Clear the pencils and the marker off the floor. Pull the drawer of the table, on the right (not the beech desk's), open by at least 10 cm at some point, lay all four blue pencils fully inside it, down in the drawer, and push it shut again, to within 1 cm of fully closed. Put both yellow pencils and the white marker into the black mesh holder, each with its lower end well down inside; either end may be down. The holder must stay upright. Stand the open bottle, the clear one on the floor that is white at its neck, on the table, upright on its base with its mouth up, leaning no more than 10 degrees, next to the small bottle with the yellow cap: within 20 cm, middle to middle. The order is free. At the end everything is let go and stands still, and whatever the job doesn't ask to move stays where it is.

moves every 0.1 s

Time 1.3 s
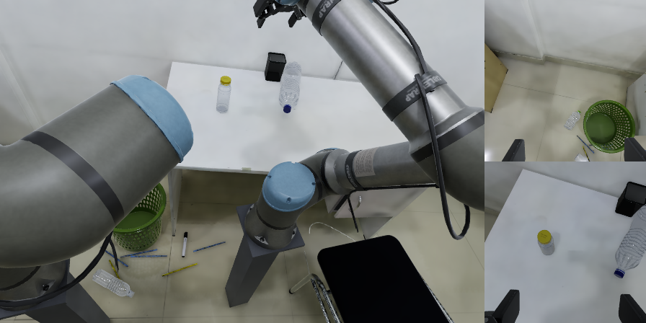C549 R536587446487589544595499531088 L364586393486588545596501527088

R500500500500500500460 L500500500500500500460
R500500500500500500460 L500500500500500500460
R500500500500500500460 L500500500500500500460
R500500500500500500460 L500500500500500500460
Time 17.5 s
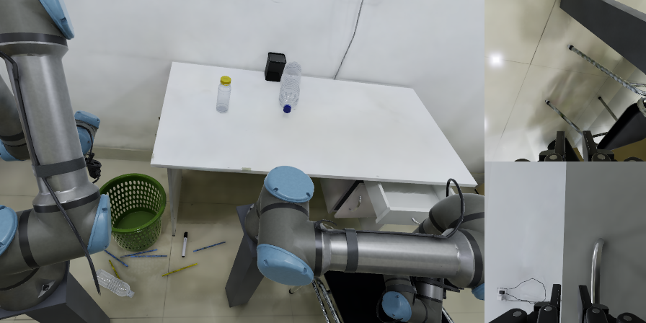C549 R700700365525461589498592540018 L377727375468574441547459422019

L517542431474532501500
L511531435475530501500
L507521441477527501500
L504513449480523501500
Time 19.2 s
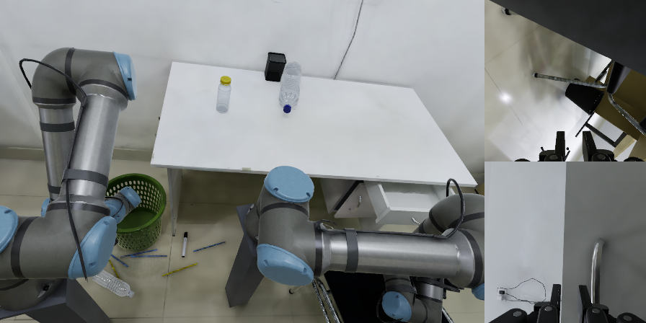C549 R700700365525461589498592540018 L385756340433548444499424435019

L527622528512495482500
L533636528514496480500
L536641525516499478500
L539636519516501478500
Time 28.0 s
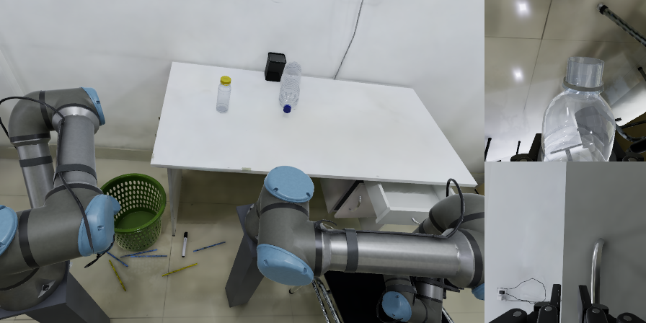C549 R700700365525461589498592540018 L367772345434560454537472411056

L492476494500498505490
L498494498
hold
hold
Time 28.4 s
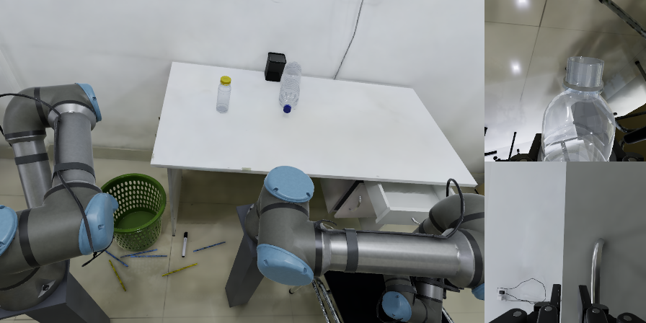C549 R700700365525461589498592540018 L366768344433558454538474411056

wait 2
L500501505502499500490
L499502520509496501490
L498503545520493501490
L497501573532489501490
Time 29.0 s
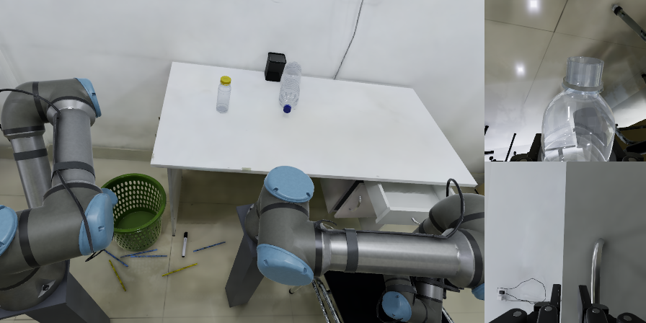C549 R700700365525461589498592540018 L366769353435564459543487411056

L498494599541487499490
L500483622549484497490
L503466641554484494490
L508445654558483491490
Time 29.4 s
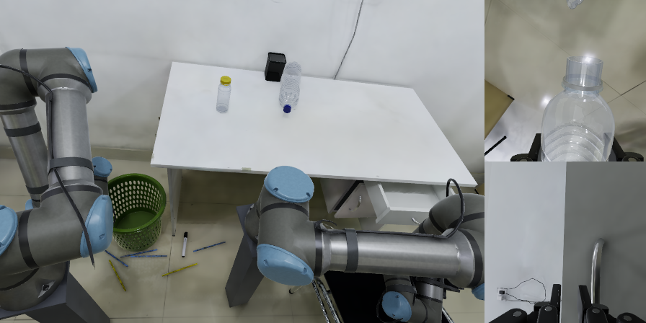C549 R700700365525461589498592540018 L366761397444583493561535428056

L507457603538490493490
L512440605539491490490
L518416616544492486490
L516422603540493488490
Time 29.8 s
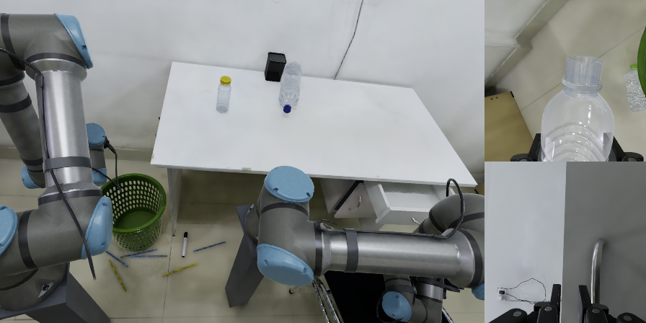C549 R700700365525461589498592540018 L372737439455583533575555463056

L522409594538495486490
L531388594540497483490
L527397583535498485490
L531392567532501484490
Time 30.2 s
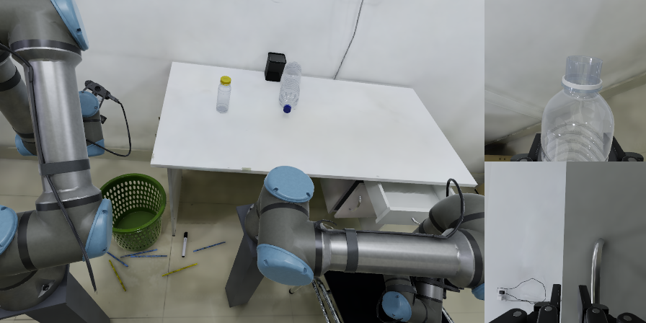C549 R700700365525461589498592540018 L381703468468569565586550489056

L538380558533504482490
L533391551529503484490
L534399534525505486490
L535399525523506487490
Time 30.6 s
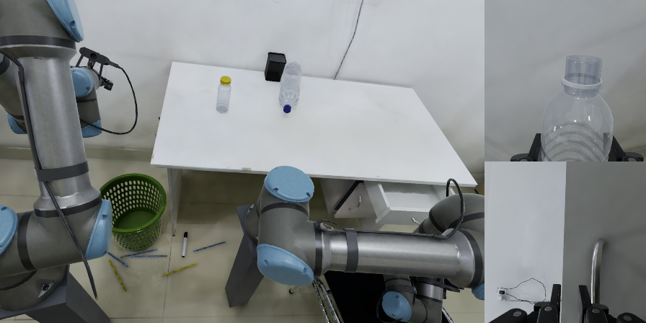C549 R700700365525461589498592540018 L393665484483548586594534500056

L545374525528509484490
L536405513520508488490
L522440505512505492490
L510472502505502497490
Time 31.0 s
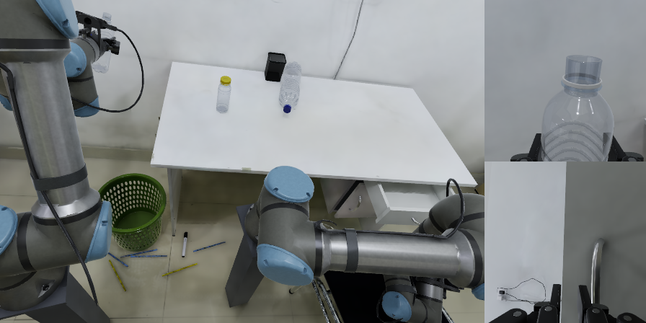C549 R700700365525461589498592540018 L405634489496528596598520498056

L503491501
L501497501
L501497501
L500497500
L500497500
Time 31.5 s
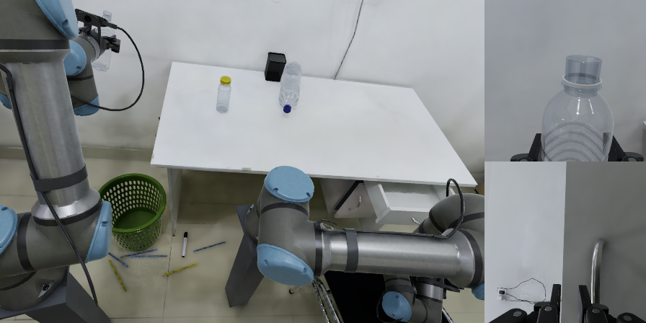C549 R700700365525461589498592540018 L405633489497528596598520498056

L500498500
hold
hold
L511501506501503499490
L539505521502511496490
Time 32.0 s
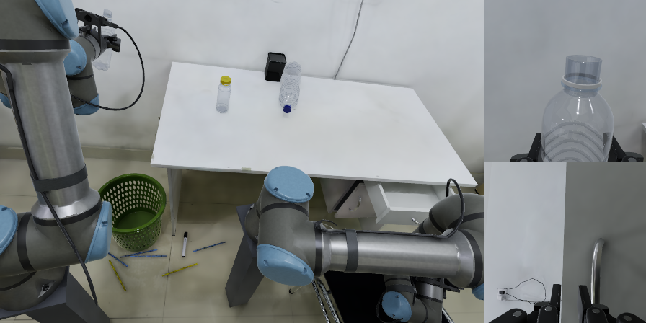C549 R700700365525461589498592540018 L408632490499527596598519496056

L580512537502522493490
L617520544502531490490
L641527538502536489490
L649531524501538488490
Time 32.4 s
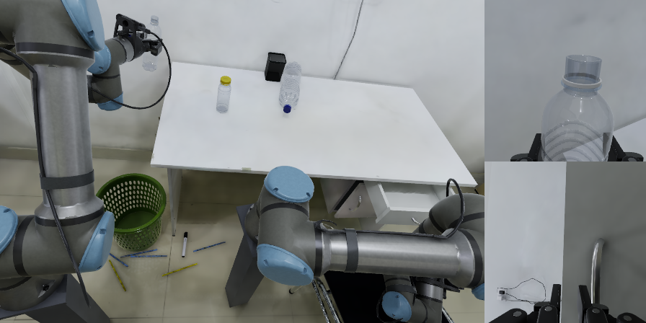C549 R700700365525461589498592540018 L449639504538521590591509459056

L641531508501536489490
L616527495499530491490
L576520492499519494490
L534511494499508498490
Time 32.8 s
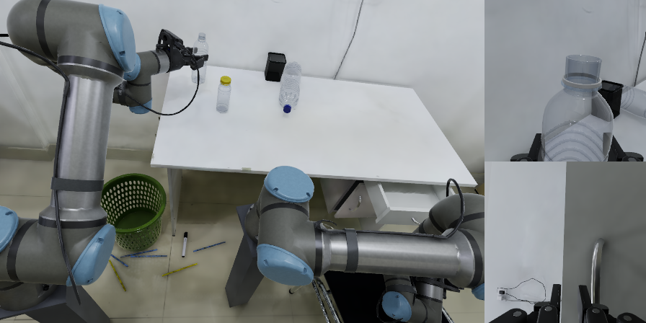C549 R700700365525461589498592540018 L487647503568516572573500432056

L508505499
L500502499
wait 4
L500506500
L500511500
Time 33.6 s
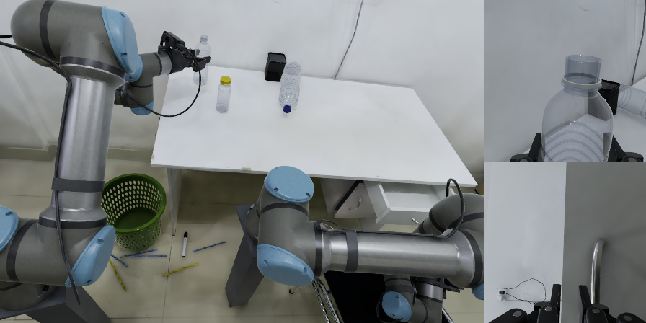C549 R700700365525461589498592540018 L488648503568516572573500431056

L500516500
L500517501
L500516501
L500515501
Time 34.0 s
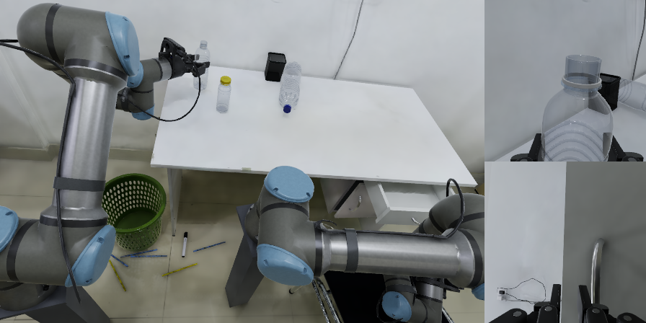C549 R700700365525461589498592540018 L488654503568516572573500431056

L500512500
L500510500
L500505500500500500526
L500503501500500500526
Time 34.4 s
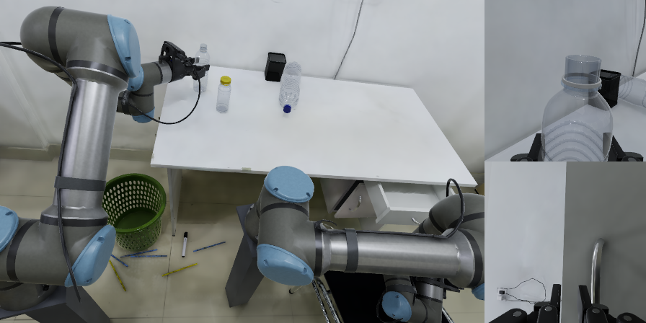C549 R700700365525461589498592540018 L488656503568516572573500431059

L500501501500500500526
L500502501500500500518
L500502500500500500505
hold
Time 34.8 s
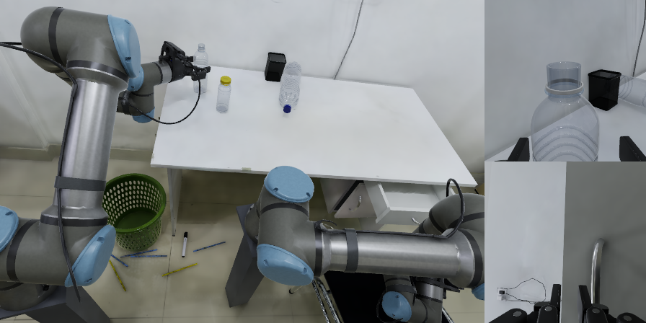C549 R700700365525461589498592540018 L488656503568516572573500431081

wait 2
L497501496
L493500492
L490500489
L489496489
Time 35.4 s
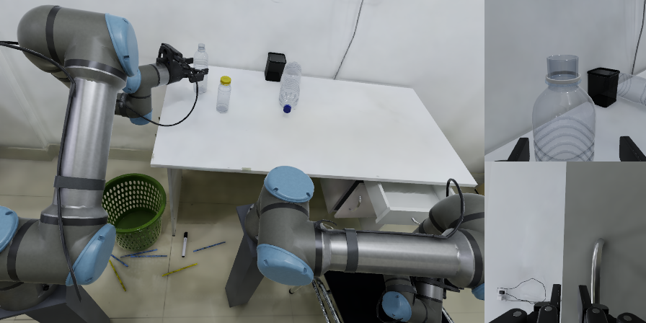C549 R700700365525461589498592540018 L486657500568516572573500431081

L489496489
L488496488
L488497489
L489497489
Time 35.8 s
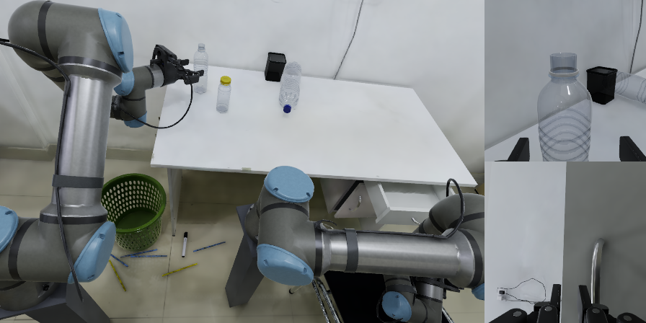C549 R700700365525461589498592540018 L482657496568516572573500431081

L493497493
L494496493
L493497493
L492497492
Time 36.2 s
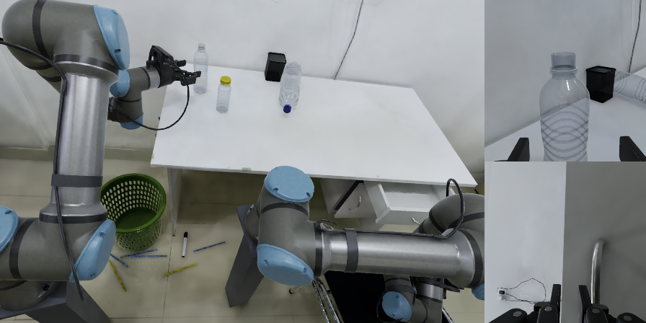C549 R700700365525461589498592540018 L479657494568516572573500431081

L492494492500500500460
L492491492500500500460
L493487493500500500460
L495485495500500500460
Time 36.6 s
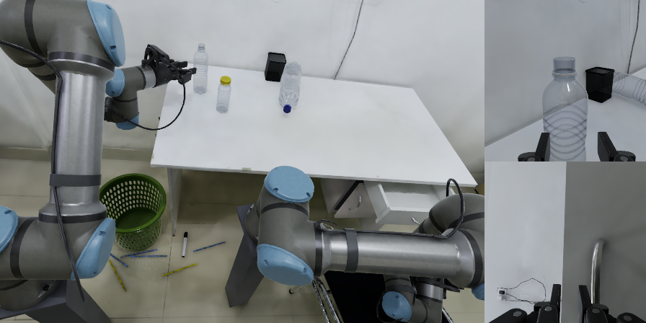C549 R700700365525461589498592540018 L477654491568516572573500431043

L497483496500500500472
L497483497500500500479
L498489498500500500492
L498494499
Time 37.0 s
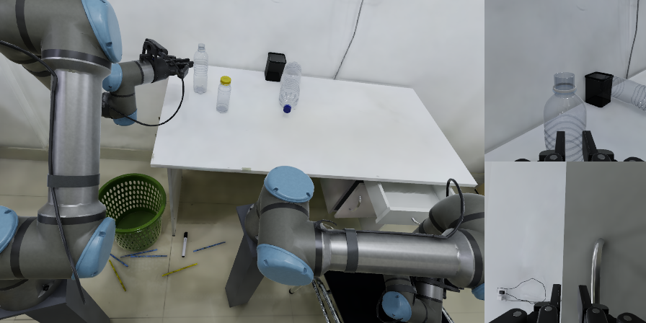C549 R700700365525461589498592540018 L476650490568517572573500431019

hold
hold
hold
hold
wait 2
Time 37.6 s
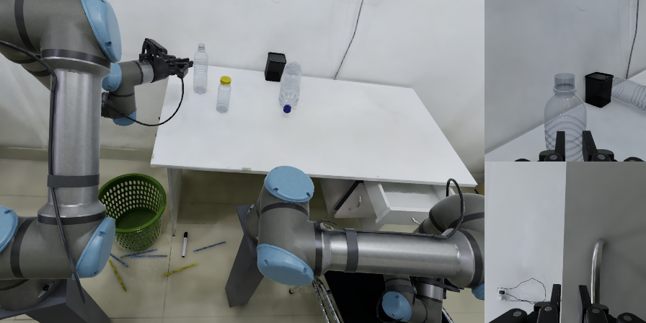C549 R700700365525461589498592540018 L476649490568516572573500431019

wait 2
L487511505498497500500
L451543518492489500500
L397589529483477500500
L416575522486481500500
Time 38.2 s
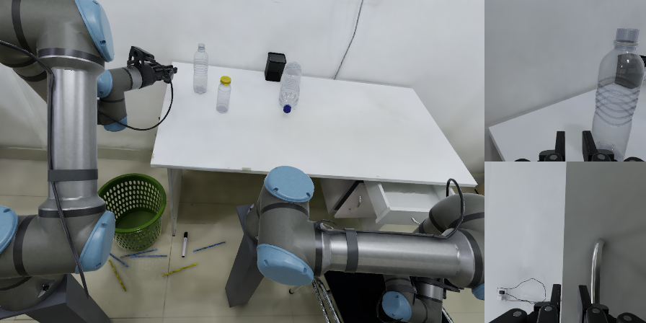C549 R700700365525461589498592540018 L460662496559523578580495441019

L386600512481474500500
L350634493474465499500
L365620491477469499500
L361630460475467499500
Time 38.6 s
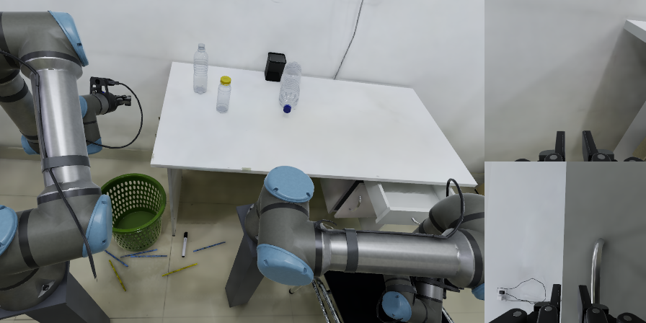C549 R700700365525461589498592540018 L409706496525547584597483481019

L422575470485481499500
L367631427473466498500
L430573452484481498500
L389624400473468497500
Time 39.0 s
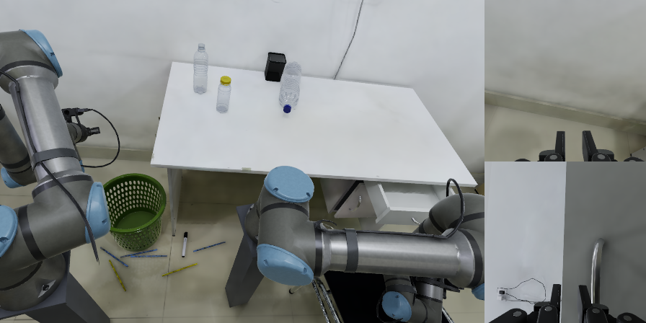C549 R700700365525461589498592540018 L372743476499568573596481519019

L445567439484483498500
L419608385474471496500
L440600371473471494500
L449588385477474495500
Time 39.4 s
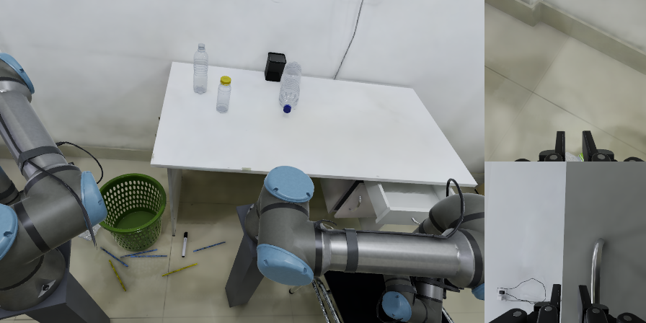C549 R700700365525461589498592540018 L345778436483588545583488555019

L475565400481480495500
L489551414484484495500
L491550413484484495500
L499522461492493498500
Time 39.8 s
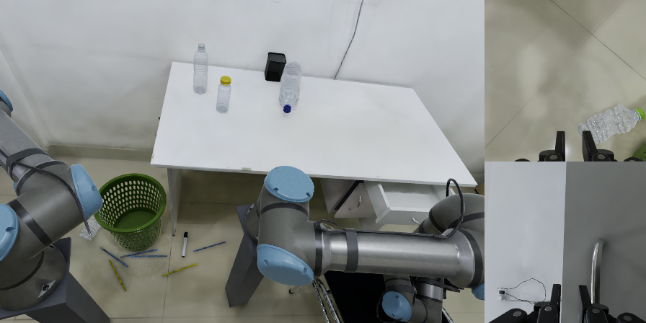C549 R700700365525461589498592540018 L340796407481595524570496571019

L502506490498498499500
L501502499
L501501500
hold
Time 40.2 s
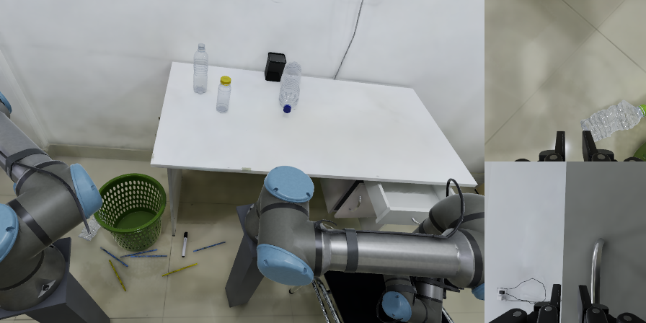C549 R700700365525461589498592540018 L340796406481595523569496572019

hold
L508512495498501498500
L529542484495503491500
L560581466490506482500
L592609447487509474500
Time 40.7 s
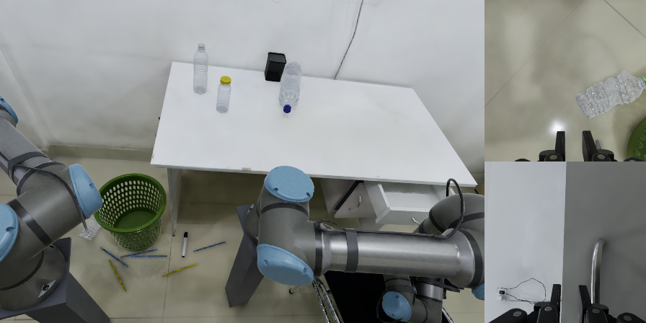C549 R700700365525461589498592540018 L353815398496599516572492569019

L568576459490506482500
L581575451490506479500
L597575441490506476500
L587565448492506479500
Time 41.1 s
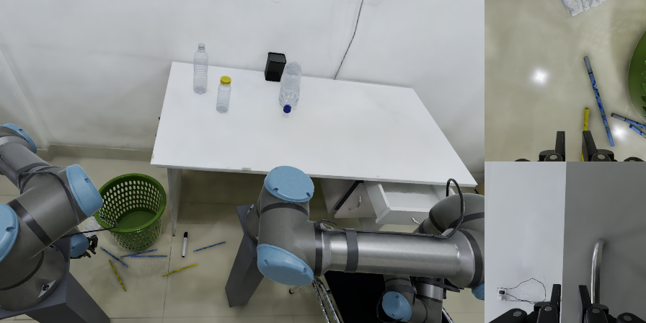C549 R700700365525461589498592540018 L380841382521598503574482565019

L581549450493504481500
L574539454493503483500
L576539453493503482500
L535516479497501492500
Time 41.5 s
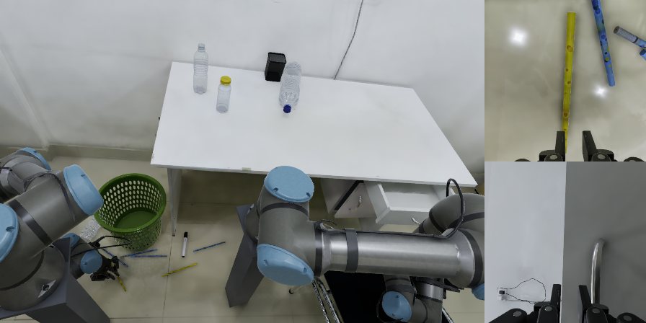C549 R700700365525461589498592540018 L410858363543590492571471564019

L510503495
L501500500
hold
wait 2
L501505499499500502500
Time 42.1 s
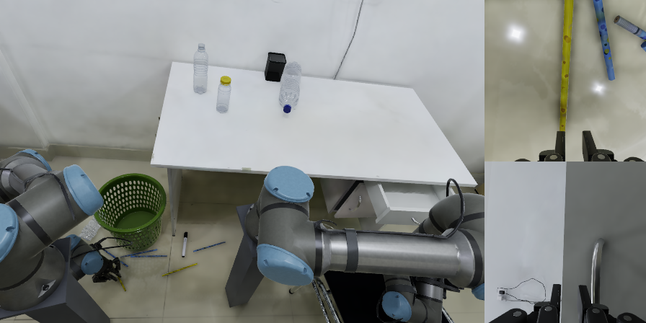C549 R700700365525461589498592540018 L411858362544589492571471564019

L501511499497501504500
L501515499495501506500
L501515499494500507500
L501510498496500505500
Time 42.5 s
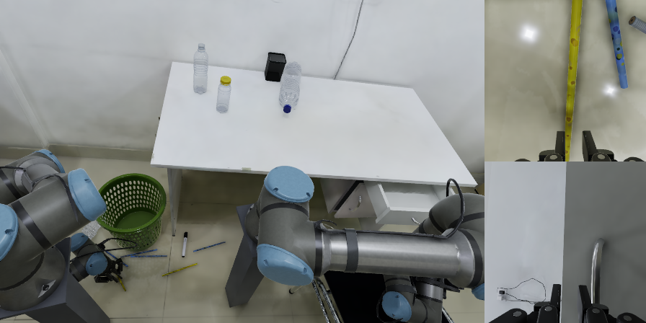C549 R700700365525461589498592540018 L411863362538592487573479565019

L501509498496500505500
L501509499497500504500
L502510499496500505500
L502508498498500503500
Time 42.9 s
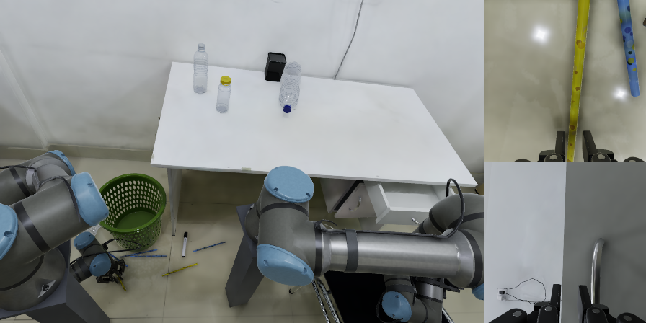C549 R700700365525461589498592540018 L412866362533593484574485566019

L502506498
L501504499499500500482
L500502500499500500482
L500501500500500500483
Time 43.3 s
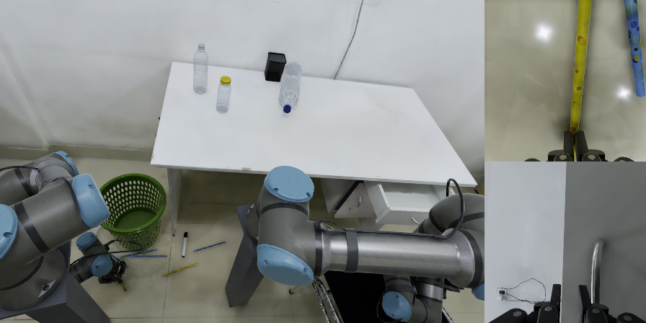C549 R700700365525461589498592540018 L413867361532593482574487566006

L498500501501500500495
L499500501500500500495
L500500500500500500495
L500500500
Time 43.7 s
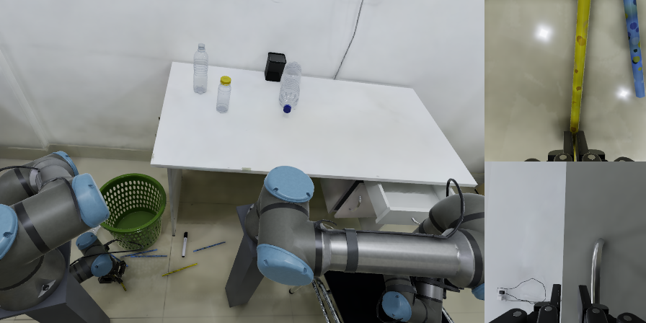C549 R700700365525461589498592540018 L412867361532593482574487566006

hold
L502499498
hold
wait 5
L500497500501500498495
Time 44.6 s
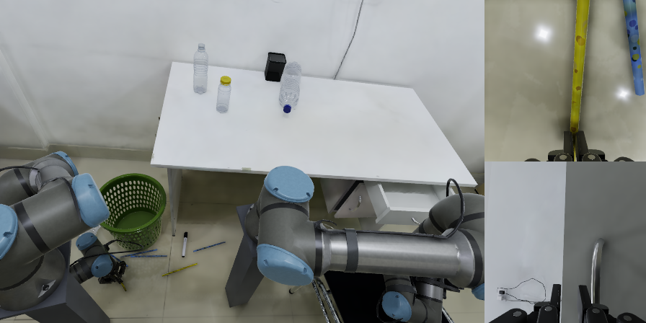C549 R700700365525461589498592540018 L413867361532593483574487566006

L500494500503500496495
L499490500505500494495
L497488502506500493495
L497487502506500493495
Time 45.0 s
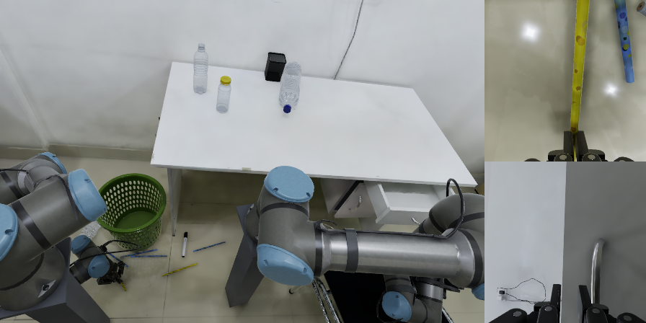C549 R700700365525461589498592540018 L413864360538591487573479565006

L498487502506500493495
L498492502504500495495
L497496502502500498495
L497500502
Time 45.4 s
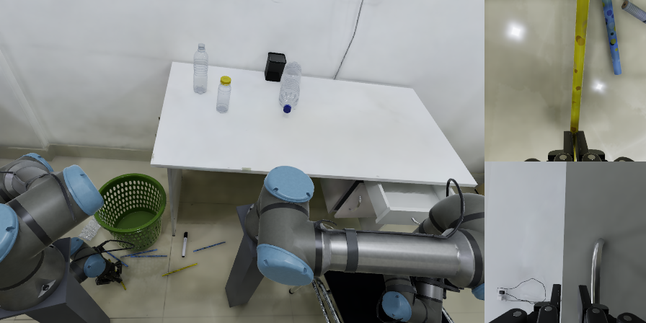C549 R700700365525461589498592540018 L413861360545589492571471564006

L497500502
L498500502
L498500502
L498500501
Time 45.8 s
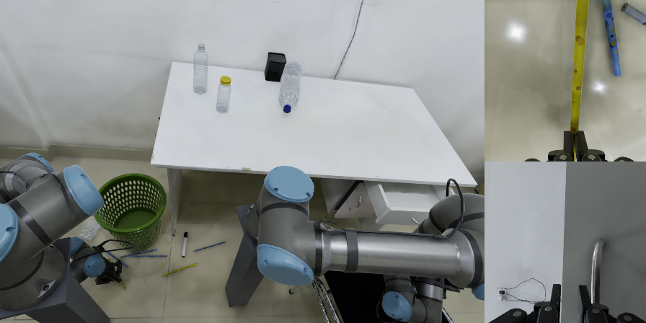C549 R700700365525461589498592540018 L413861361544589492571471564006

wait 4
L495497506501500499495
L483486520504500497495
L465469539508500494495
L448450553512499491495
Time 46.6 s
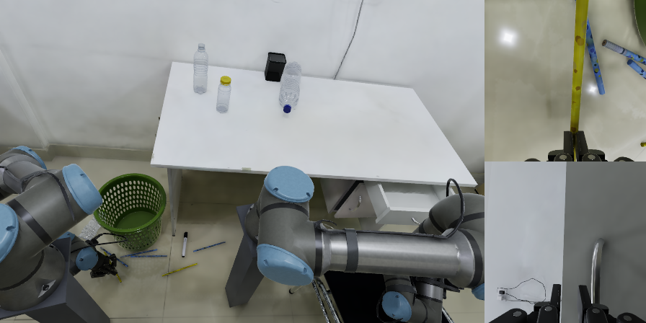C549 R700700365525461589498592540018 L405854370548588497570464562006

L434433562516499489495
L425419562518498489495
L421408558520497491495
L423402549521496492495
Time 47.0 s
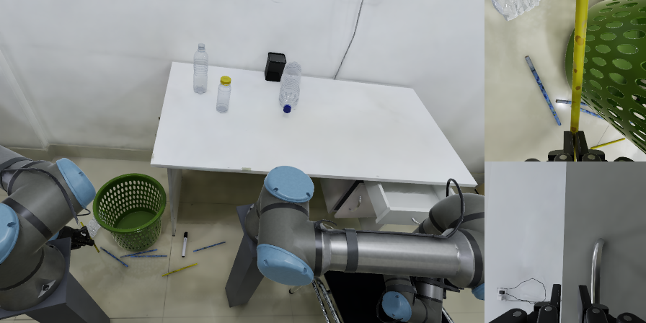C549 R700700365525461589498592540018 L378825392559579518562442553006

L430403539520496494495
L440412528518497496495
L455430518514497498495
L472455510509498499495
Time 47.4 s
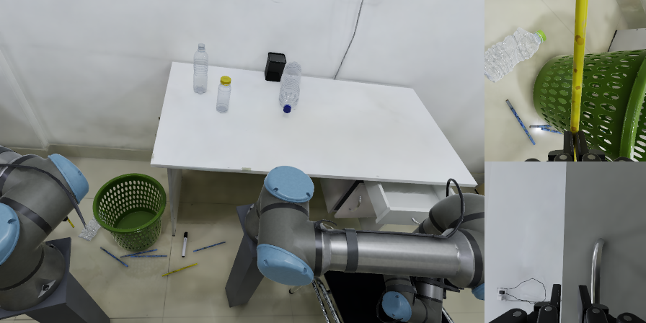C549 R700700365525461589498592540018 L357795402561570536557429541006

L489480504504499499495
L498495501
hold
hold
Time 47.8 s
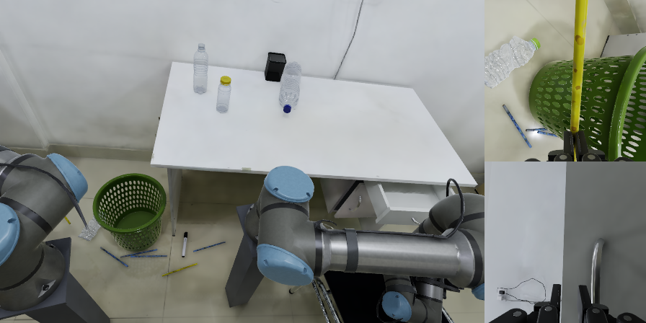C549 R700700365525461589498592540018 L356792403562569538556428540006

hold
L500497503
L499489514499503500495
L498475530499506501495
L499458549498510502495
L506441564498513502495
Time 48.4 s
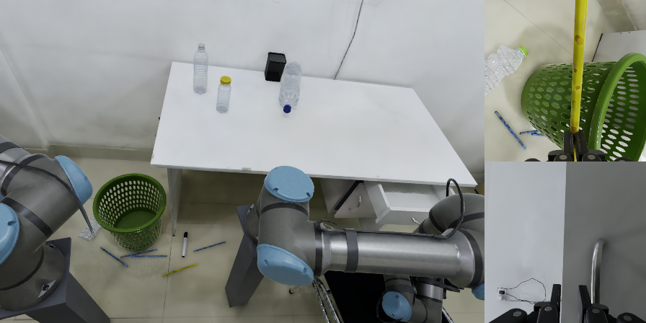C549 R700700365525461589498592540018 L356782415564570531560429536006

L519424579497516503495
L537407588498518503495
L559391593498519504495
L545425560499512502495
